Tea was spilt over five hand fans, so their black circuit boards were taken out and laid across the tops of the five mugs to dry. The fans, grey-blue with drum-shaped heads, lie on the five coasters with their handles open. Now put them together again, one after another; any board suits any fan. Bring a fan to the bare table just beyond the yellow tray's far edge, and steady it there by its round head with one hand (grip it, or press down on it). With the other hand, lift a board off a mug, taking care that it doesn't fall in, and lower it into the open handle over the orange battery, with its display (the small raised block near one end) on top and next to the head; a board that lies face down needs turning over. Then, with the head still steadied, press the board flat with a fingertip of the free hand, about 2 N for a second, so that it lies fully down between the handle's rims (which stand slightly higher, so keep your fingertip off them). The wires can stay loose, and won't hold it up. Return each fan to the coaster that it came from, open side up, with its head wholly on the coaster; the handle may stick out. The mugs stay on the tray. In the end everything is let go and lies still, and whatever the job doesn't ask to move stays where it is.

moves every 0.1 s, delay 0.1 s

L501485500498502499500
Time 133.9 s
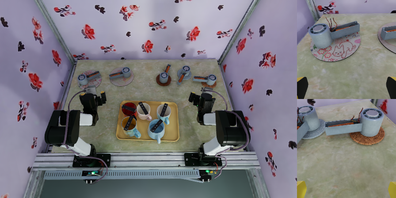C560 R585723384522544587597504474093 L413720386479538590598509519093

L502470499496504499500
L503458501496505498500
L514453501496507498460
L523465495492507498460
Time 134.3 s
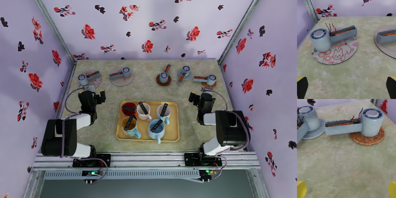C560 R585723384522544587597504474093 L414711386482539590598508517084

L531479489488508498467
L539487486488508498487
L541489485490506497493
L541490484491504497500
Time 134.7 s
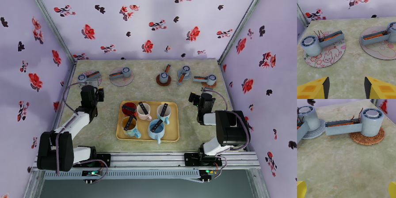C560 R585723384522544587597504474093 L424704384491546588600508506041

L525490489494500498500
R499493504498498500500 L523487490496498498500
R497486509495496501500 L526485490497498498500
R496477514494494501500 L537482488498500498500
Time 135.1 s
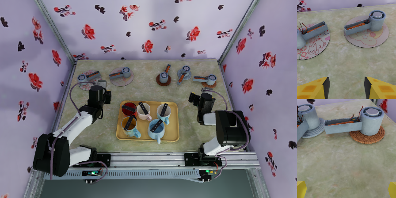C560 R585724384521547586597503474093 L435705379497555584600508499041

R496473515498494500500 L525481492
R496481515497494500500 L522484492500497498500
R497494515494494500500 L524486491499497498500
R496496520493494500500 L535486489498499498500
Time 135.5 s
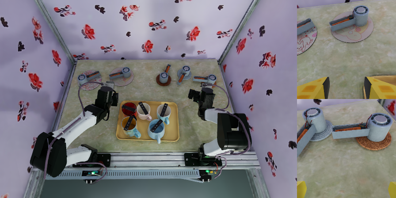C560 R583719388516550585598504480093 L446704375500558582600507495041

R498497518495495500500 L526487493499498498500
R497499519494495500500 L523490493498497499500
R495500522493495500500 L525491492497497499500
R494496530494495500500 L536488490496499499500
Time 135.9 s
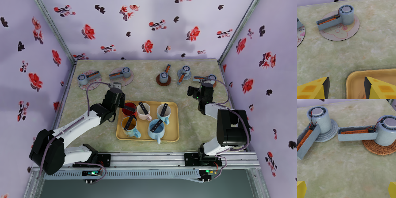C560 R581719394512555583599503484093 L457703372504560580599506491041

R496495523496496500500 L526488493498498499500
R494497522495495500500 L523490492497497499500
R492499523494494499500 L525491490497497500500
R490498530494494499500 L536489488496499500500
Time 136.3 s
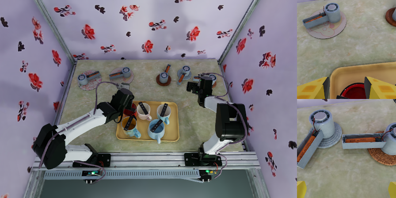C560 R580718401509558581599503487093 L468701369507563578599505487041

R492498522496495499500 L525490492497498500500
R492498521495495500500 L522490492497497500500
R489499523494494500500 L524491491497497501500
R487498530494493500500 L535489488496499501500
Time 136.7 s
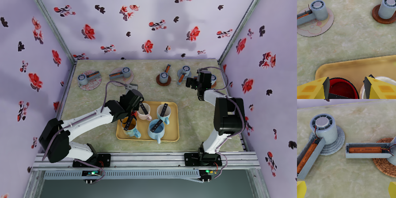C560 R579717408507561579599502489093 L479699365510566575599503484041

R488498522495494500500 L526491491497499501500
R488500520494494499500 L523492491497498501500
R487502521493493499500 L524492490497498502500
R486500528493493499500 L535491487496500502500
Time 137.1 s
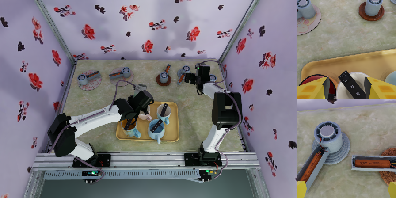C560 R577716416504564576600502493093 L490698362513568572598502481041

R488501520495494500500 L525492490497500502500
R488501519494494500500 L522493490497499502500
R488503520493493500500 L523493489496499503500
R486501528493493499500 L535491487496501502500
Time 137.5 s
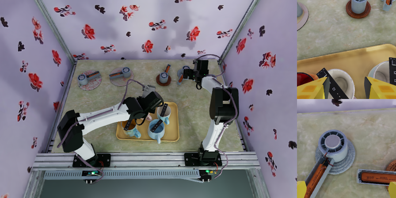C560 R575716424502567574600502496093 L501696359515571569597501477041

R488502519494494499500 L525494489497500502500
R488504515493493499500 L523499489496500503500
R488507513491492499500 L524501488494501504500
R488507518491492499500 L532501487494502503500
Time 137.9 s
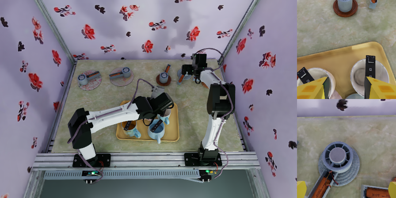C560 R573715431499570571600501500093 L512694356517573566597501474041

R490507513492493499500 L525502486494502503500
R490509507492493499500 L513511488493503504500
R491510503492493499500 L505516492493503504500
R491509504493493500500 L503519494493503503500
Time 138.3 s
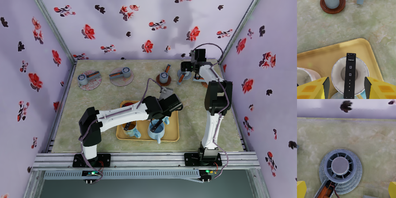C560 R572715436497574567600500505093 L520696353519576562596500470041

R491509504493494500500 L504519495494503503500
R492508503494495500500 L503519496495503503500
R493507503495495500500 L503519497496503504500
R493507502495495500500 L503519498496503504500
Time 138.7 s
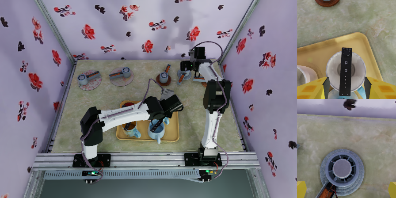C560 R571716438495577564600500508093 L522699351520579558595499468041

R493507503495495500500 L504519499497503503500
R493507503496495500500 L504518499497503503500
R493507502496496500500 L503516499497503502500
R494506501496496500500 L503513500498503502500
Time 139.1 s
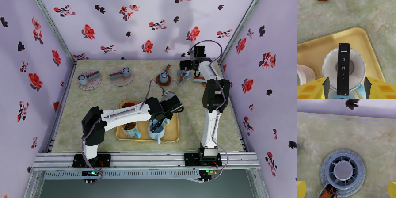C560 R571716439494578562599500510093 L523702350521581555594499466041

R495505501497497500500 L501511501499502502500
R494505500498497500500 L500509502
R495505500498497500500 L500509502
R495505500498497500500 L500508502
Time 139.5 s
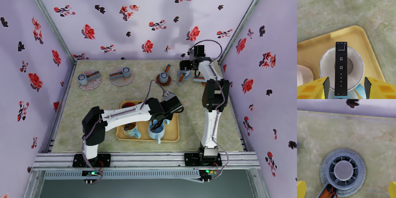C560 R570717439493579561599500511093 L523703349522581554593499464041

R495504500 L500508502
R496503500 L499508502
R497501500 L499506502
L499502501
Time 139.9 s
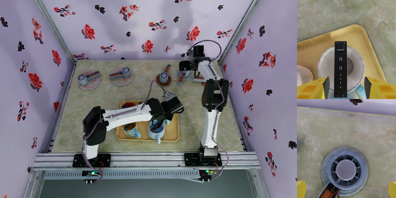C560 R569718439492580559599500513093 L523705350521582553593500463041

hold
L499499502
hold
hold
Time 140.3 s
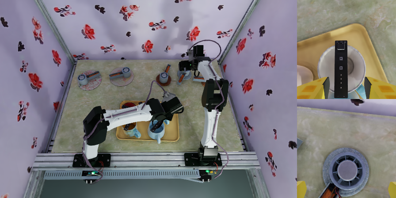C560 R569718439492580560599500513093 L523705350520582553593501463041

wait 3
L497498502
L493497504
L493497504
L495496502
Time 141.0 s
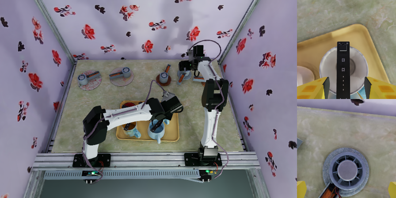C560 R569718439492580559599500513093 L522706351519582553593501464041

R500505504 L498493500
R500510507 L499492499
R499518509500501500500 L499492499
R499524511 L499492499
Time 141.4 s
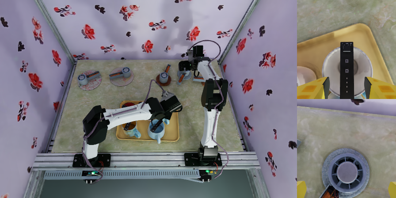C560 R569720440492580559599500513093 L521707351519583553593502464041

R499516510 L499492499
R499510511504502500500 L500500500
R499503511505502500500 L500505501
R499501512506502500500 L501509502
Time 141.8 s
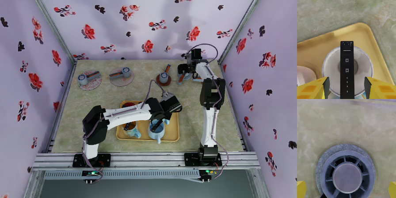C560 R569728441492582556599501514093 L521708351519583553593502464041

R499506510504502500500 L502509504
R500508508503502500500 L503507505
R500508507503502500500 L503507505
R500505508503502500500 L503508504
